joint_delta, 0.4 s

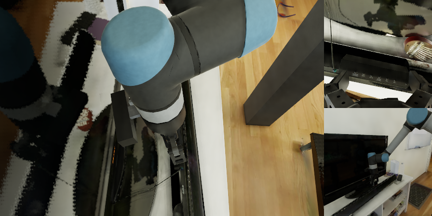R joints -153 -30 83 -134 -86 8, 525 434 102, -17 -1 -98, 31 -95 -5, 85. Camera 535 595 542, 4 -46 -89, -100 -7 -1

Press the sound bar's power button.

R497507499493499497500
